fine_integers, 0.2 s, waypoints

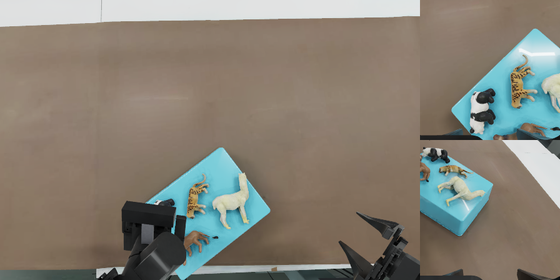R 290 -297 246, 52 64 -57, 85 -43 31, 74. L 294 133 218, 50 -6 -86, -15 -99 -2, 74. Camera 409 8 865, 14 1 -99, -2 -100 -1
28990,-29708,24595,-20912,-15335,-13213,7400,29388,13269,21754,30050,-2312,8127,7400

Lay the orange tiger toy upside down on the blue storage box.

done
